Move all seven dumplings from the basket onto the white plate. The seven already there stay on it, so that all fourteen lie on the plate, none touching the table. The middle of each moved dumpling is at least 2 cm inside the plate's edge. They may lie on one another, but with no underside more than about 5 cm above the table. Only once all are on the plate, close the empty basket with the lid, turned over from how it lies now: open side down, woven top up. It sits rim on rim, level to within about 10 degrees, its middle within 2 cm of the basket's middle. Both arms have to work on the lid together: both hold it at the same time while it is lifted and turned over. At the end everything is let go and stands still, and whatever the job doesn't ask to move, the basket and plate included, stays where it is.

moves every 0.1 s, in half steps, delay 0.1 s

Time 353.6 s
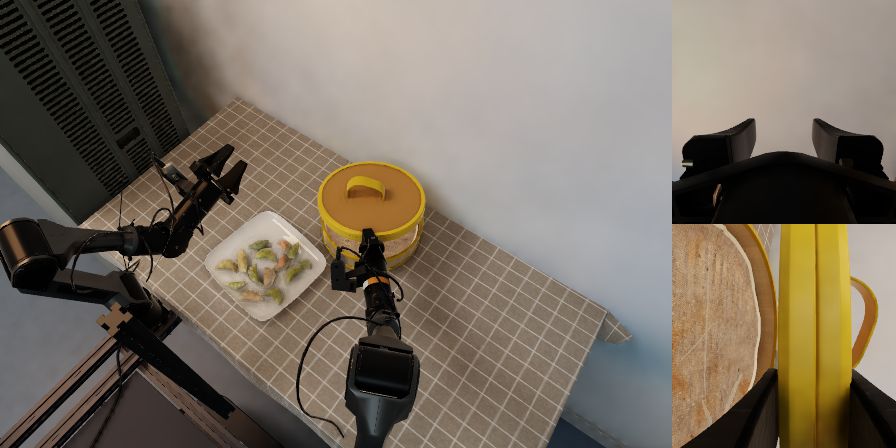C559 R514726384491520598498402520025 L443686409558477578526596509054

R507496500
R507496500
R507496500
R504498499
hold
hold
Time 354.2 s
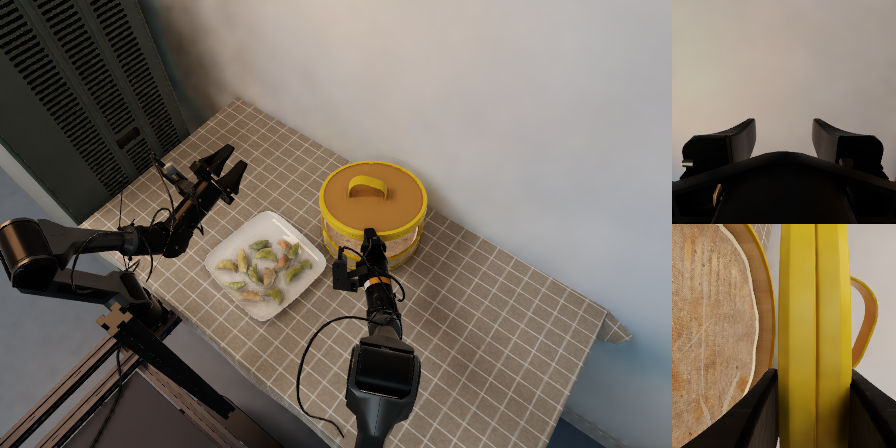C559 R515725384491519598499402519025 L443686409558477578526596509054

hold
hold
R503516512
R506530523
R507546524
R508550519
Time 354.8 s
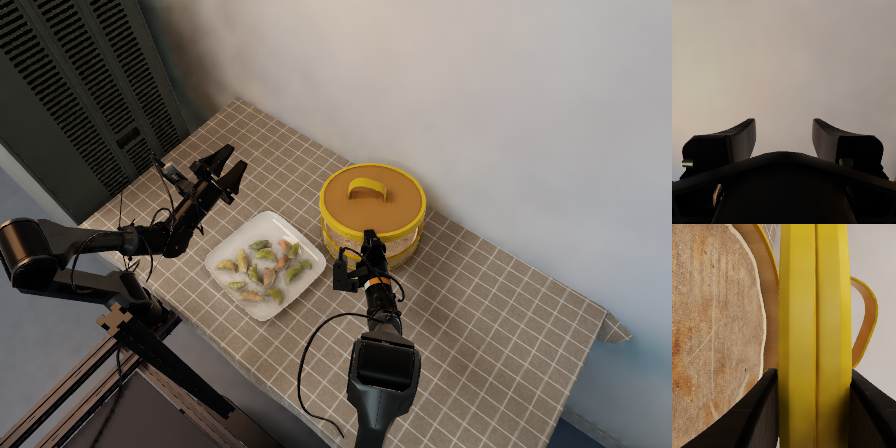C559 R515729386491521597500402521025 L443686409558477578526596509054

R506530513
R505524504505502497490
R505528497
R504532495
R503524493
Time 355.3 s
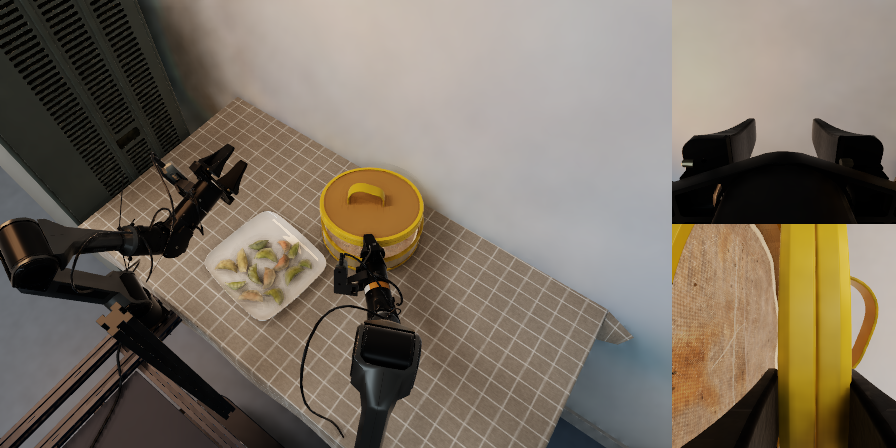C559 R515736387490517598499402517025 L443686409558477578526596509054

R502528492
R503530491494504499490
R503534491494504499490
R502536489493502497490
R502540489492502498490
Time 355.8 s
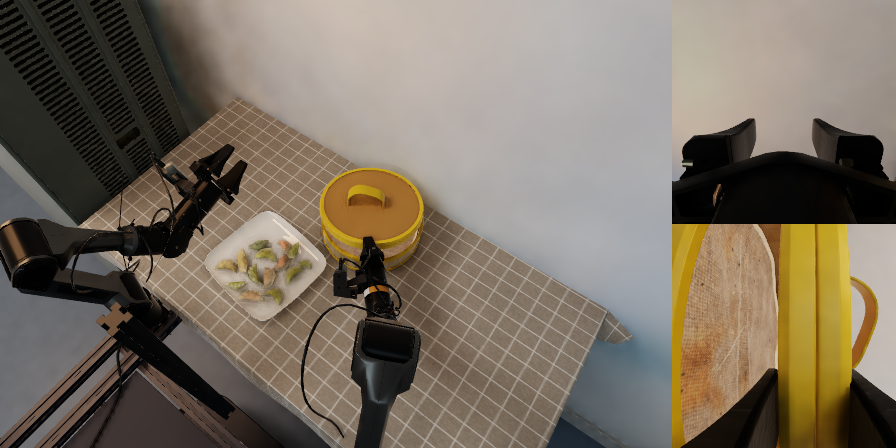C559 R514738386490515598499401515025 L443686409558477578526596509054

R502542489490502499490
R502542489490502499490
R502540489488502501490
R502536489488502501490
R502536489487502499514
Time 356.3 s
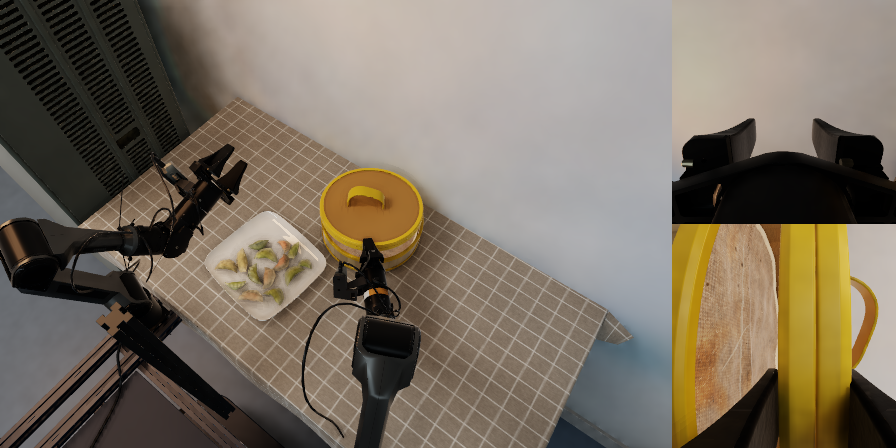C559 R514739386490513599499401513025 L443686409558477578526596509054

R502536489487502499510
R502536489487502499507
R503526493490502499500
R501514497494502499500
R500504500
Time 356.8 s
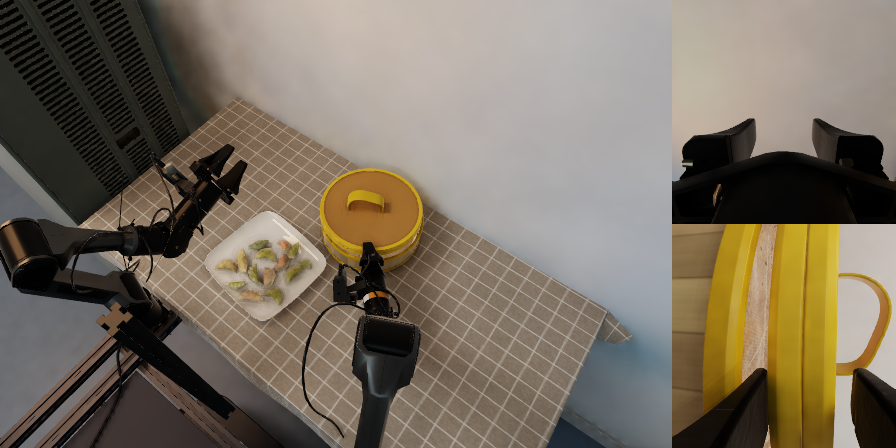C559 R515743384491518598499402518034 L443686409558477578526596509054

hold
hold
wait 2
R502502484
R503500469
R504498452
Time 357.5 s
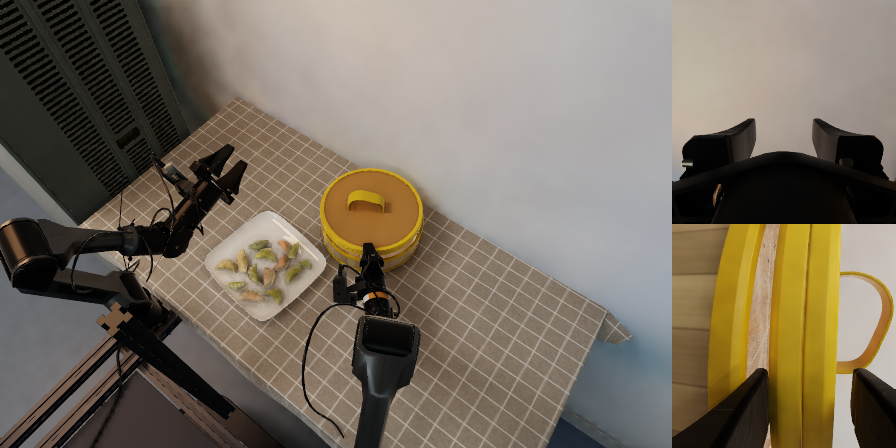C559 R515744384492518598498402518034 L443686409558477578526596509054

R506494441
R506470438504500499500
R504446442509500499500
R501420444517500496500
R500410442519502497500
